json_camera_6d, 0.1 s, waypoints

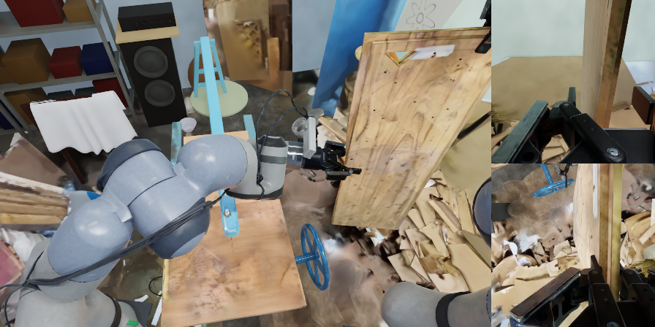R 459 -232 550, -6 56 83, 14 -81 56, 15. L 343 -2 872, 99 12 -8, -14 77 -62, 62. Camera 940, 0 -63 -77
{"right": {"position": [0.459, -0.232, 0.550], "rotation": [-0.988, -0.150, 0.028, 0.140, -0.814, 0.563], "gripper": 0.015}, "left": {"position": [0.343, -0.002, 0.872], "rotation": [0.015, -0.628, -0.778, -0.139, 0.769, -0.623], "gripper": 0.062}}

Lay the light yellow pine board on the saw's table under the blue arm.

{"right": {"position": [0.460, -0.232, 0.549], "rotation": [-0.988, -0.149, 0.028, 0.139, -0.812, 0.567], "gripper": 0.000}, "left": {"position": [0.346, 0.000, 0.878], "rotation": [0.009, -0.613, -0.790, -0.139, 0.781, -0.608], "gripper": 0.062}}
